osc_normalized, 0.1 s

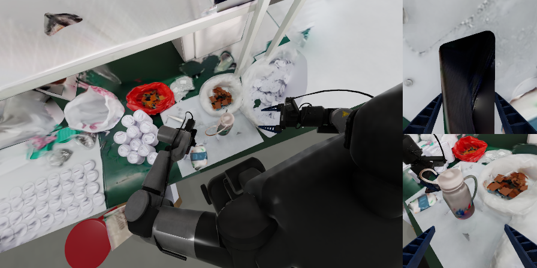R 244 -146 178, 51 69 -52, 67 -70 -25, 101. L 341 244 22, 11 -13 -99, -74 -68 0, 71. Camera 168 230 839, 21 -10 -97, -44 -90 0

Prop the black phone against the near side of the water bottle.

[0.000, 0.000, 0.000, 0.000, 0.000, 0.000, -1.00, -0.034, 0.004, 0.103, 0.017, -0.037, -0.036, 0.40]
